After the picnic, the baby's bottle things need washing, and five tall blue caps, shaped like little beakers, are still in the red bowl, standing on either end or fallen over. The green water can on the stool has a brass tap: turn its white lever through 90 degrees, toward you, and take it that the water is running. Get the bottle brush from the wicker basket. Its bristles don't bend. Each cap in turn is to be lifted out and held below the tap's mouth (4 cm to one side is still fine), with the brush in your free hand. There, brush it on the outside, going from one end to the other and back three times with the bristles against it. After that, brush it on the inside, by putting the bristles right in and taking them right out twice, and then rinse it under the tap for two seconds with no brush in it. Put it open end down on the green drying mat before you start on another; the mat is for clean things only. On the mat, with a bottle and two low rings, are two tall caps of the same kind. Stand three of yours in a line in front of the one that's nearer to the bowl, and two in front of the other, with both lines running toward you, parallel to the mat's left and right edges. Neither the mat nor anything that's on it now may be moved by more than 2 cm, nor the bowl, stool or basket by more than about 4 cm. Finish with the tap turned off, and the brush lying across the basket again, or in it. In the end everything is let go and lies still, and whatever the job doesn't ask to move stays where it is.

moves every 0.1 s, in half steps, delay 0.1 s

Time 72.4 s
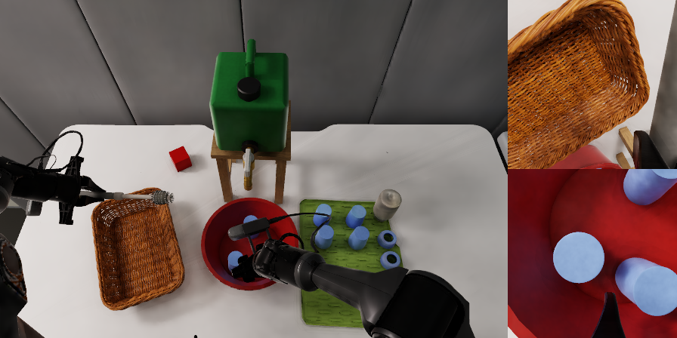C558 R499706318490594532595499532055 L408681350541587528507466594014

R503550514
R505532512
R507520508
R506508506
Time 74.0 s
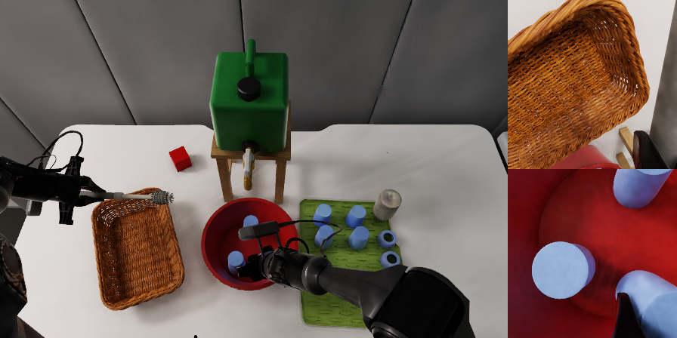C558 R501708320482591538597509524038 L408681350541587528507466594014

R487434517515516547490
R488446525511514547490
R488452529509514550490
R486454533509512550490
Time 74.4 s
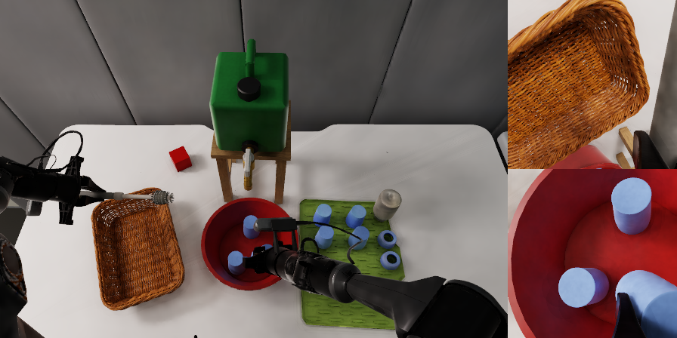C558 R500701322466582546594531515038 L408681350541587528507466594014

R486454533507512552490
R484450535505512552490
R482446537504512554490
R480446535505508550490 L527502512498502500490
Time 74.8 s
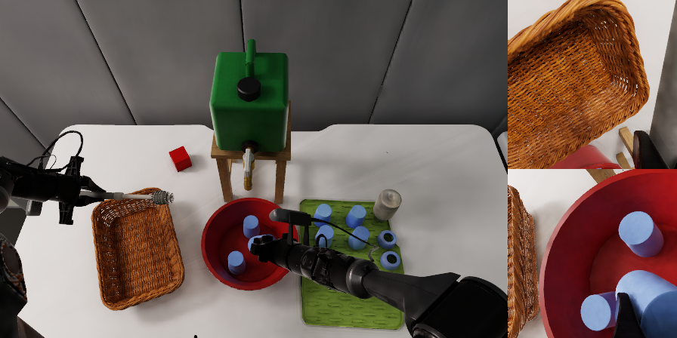C558 R500696327450570551584554508038 L408681350541587528507466594014

R480450533503506546490 L556506524496502498490
R484462525502504534490 L558506528494502498490
R484464525500502534490 L566506530494502498490
R484462527500502536490 L570506532
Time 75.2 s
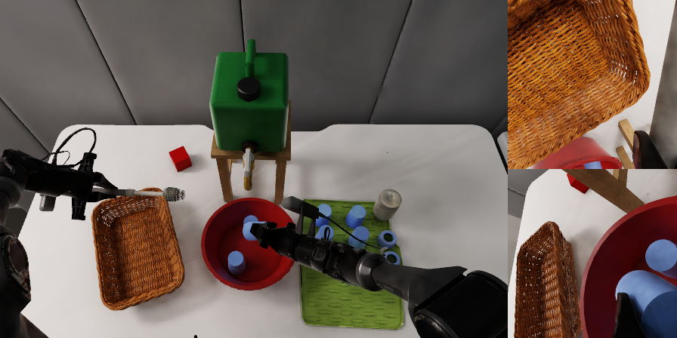C558 R498689332438556554569572505038 L416681353544586525509468594014

R486464525500502532490 L560506526496500500490
R484460527500500534490 L566508526496500500490
R484454529498500536490 L570508526496500500490
R486456527500500532490 L562506522
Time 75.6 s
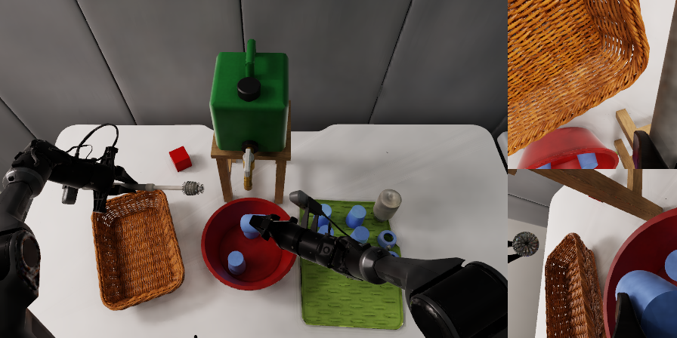C558 R497686335430546554556583501038 L427682356546586521509471595014

R488454527500498534490 L565504520498500500490
R488456527500496532490 L563504518
R490458527498496532490 L561504518498500500490
R489464519501496522490 L541504513
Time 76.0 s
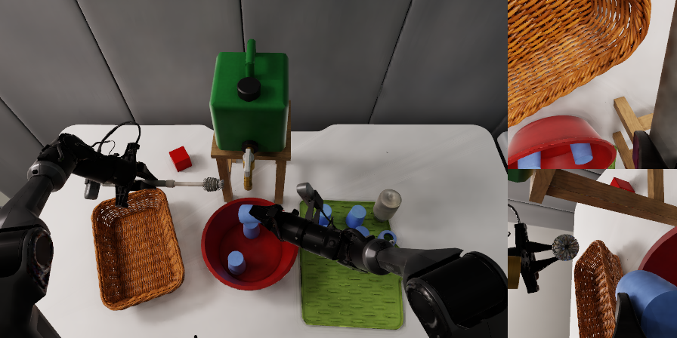C558 R496681339423535553540591498038 L438683359547586519510474596014

R491468517501498518490 L533504512
R493470514501498516490 L531502508500500502490
R495472514501498516490 L533502508
R495472514503496516490 L529502508
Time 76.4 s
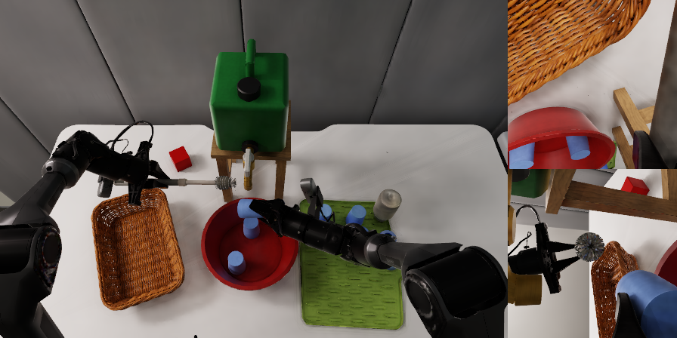C558 R496679340419529552531595496038 L444683360548586517510475596014

R493474512503496514490 L523502509
R493476512503498512490 L519502509
R495476512503498510490 L519502509502500502490
R495476512505498510490 L518500507
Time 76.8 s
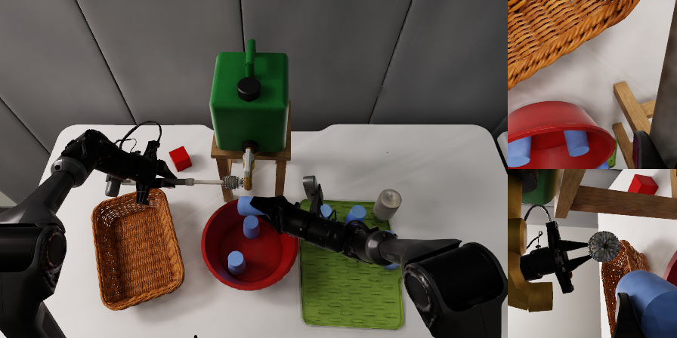C558 R496677341417525550526596494038 L448684360548586517511476596014

R495476512505498510490 L518500507
R495480510505498508490 L512500507
R495482510504500506490 L507500508
R495484508506500504490 L502502506
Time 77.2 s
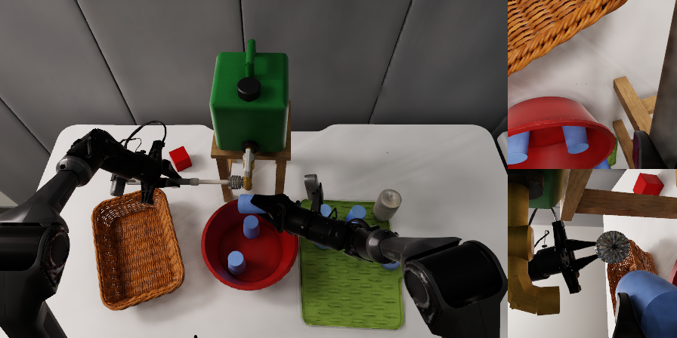C558 R496676342416523550522597493038 L450684360548586516511476596014

R495484508506500504490 L500500506
R493484509506498502490 L500502506
R495486508 L500500504
R496492504
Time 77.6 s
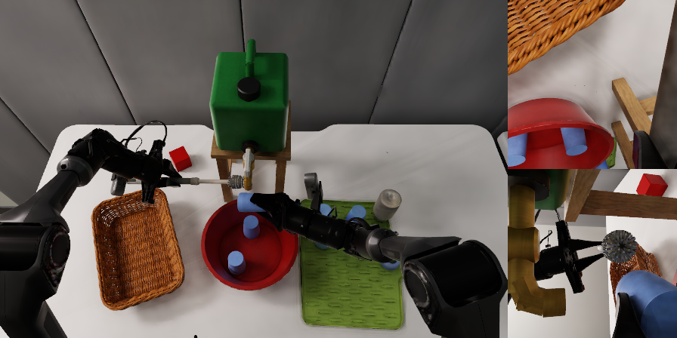C558 R496675342416521550521598495038 L450684361548586517511475596014

R498496500
hold
hold
L500496496510504501490
L499492492520506503490
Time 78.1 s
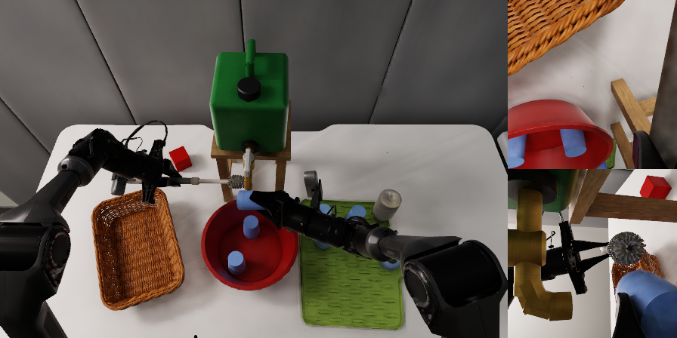C558 R496674343416520550521598495038 L450684361547586518511475596014

L529486484518506503490
L561480482510504499490
L573478481
L577480477
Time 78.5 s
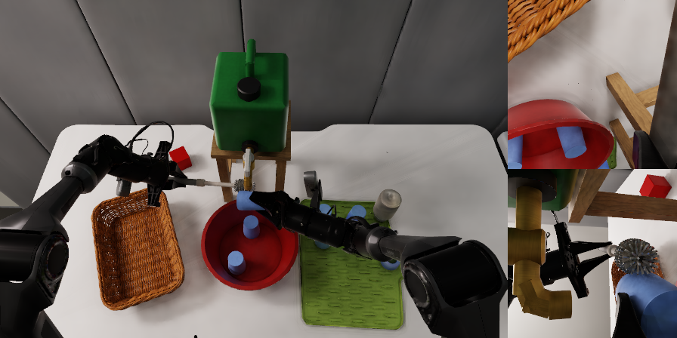C558 R496674343416521549521598496038 L456682359546586523514467593014

L575480477
L565482480
L539488487
L516490493
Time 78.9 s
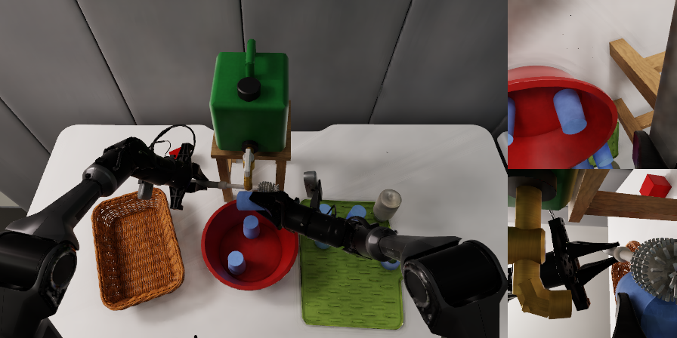C558 R496674343415521549521598496038 L467680356547586522514468594014

L474498506
L441504514
L433506514
L423510511
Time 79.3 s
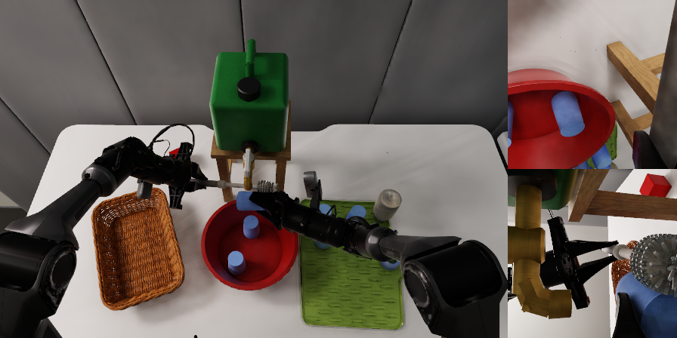C558 R495674343415521549521598496038 L465680358546585524513466593014

L422516507
L426520503
L481512491
L535500482
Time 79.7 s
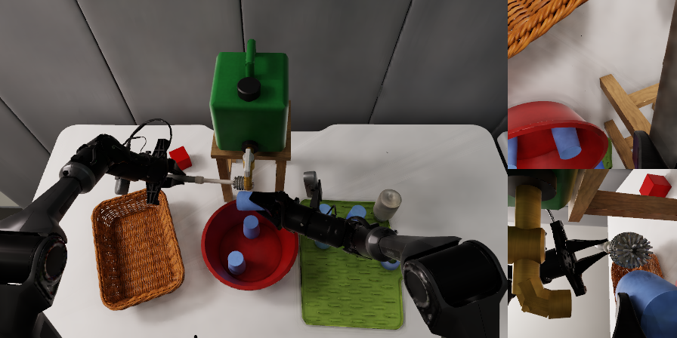C558 R495674343415521549521598496038 L452682361545585526513465593014

L569492475
L580486473
L581482475
L567482480
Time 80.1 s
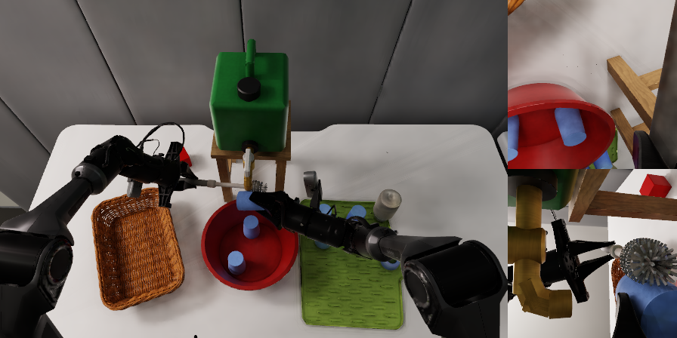C558 R495674343415521549521598496038 L462681358547585522514468594014

L539486487
L516488495
L472496506
L441502514
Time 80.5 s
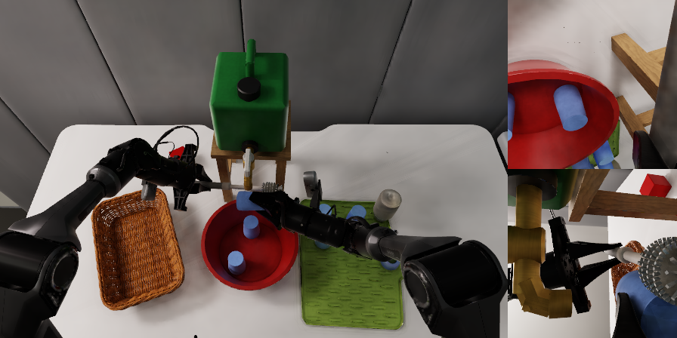C558 R495674343415521549521598496038 L469680356547586522514469594014

L433504514
L423510511
L422516507
L426520503
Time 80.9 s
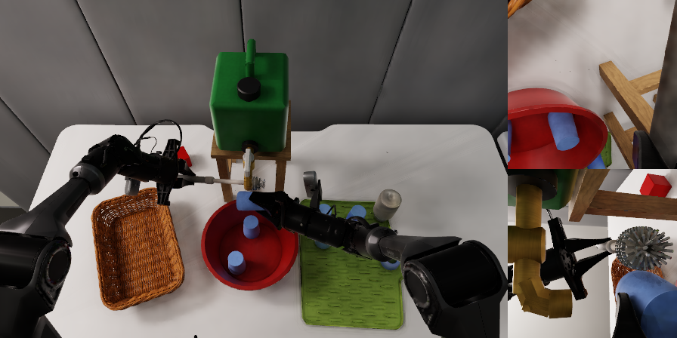C558 R495674343415521549521598496038 L458680360545585526513465593014

L481512491
L537500482
L569492475
L580486473
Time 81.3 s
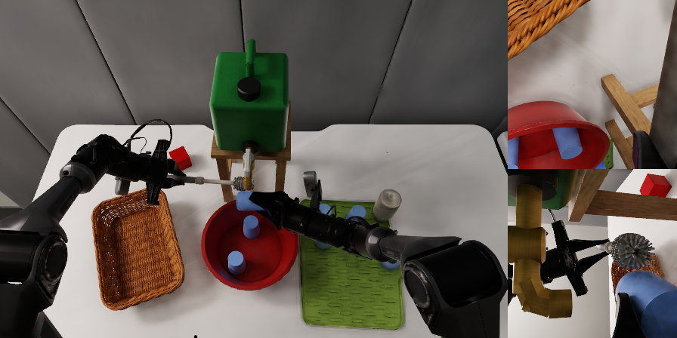C558 R495674343415521549521598496038 L455682360546585524514466593014

L579482475
L567482480
L541486487
L516490495
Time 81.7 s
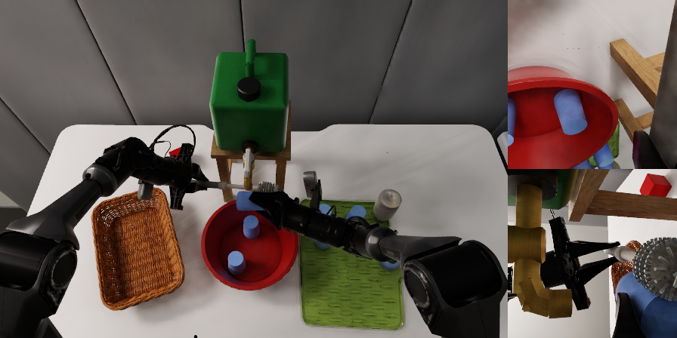C558 R495674343415521549521598496038 L468681356547586522514468594014

L472496506
L441502514
L433504514
L423510511
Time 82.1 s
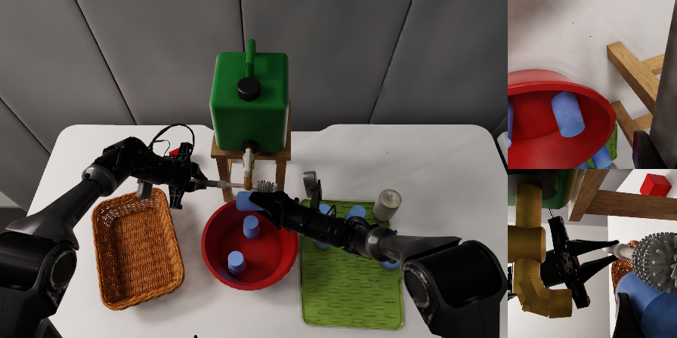C558 R495674343415521549521598496038 L465680358546586524513466593014

L422516507
L430518503
L440520500496498496490
L448518497496492494490
